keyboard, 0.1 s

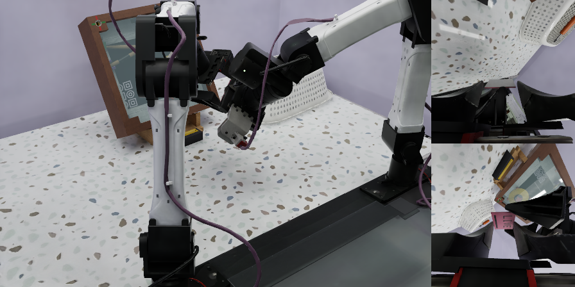R 45 479 1024, -49 61 62, -79 -61 -3, 49. L 22 474 1035, 37 85 38, 37 -51 78, 84. Camera 654, 0 51 86, 100 0 0

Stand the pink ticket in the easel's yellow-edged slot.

R> x20 L> d1 r1 x4
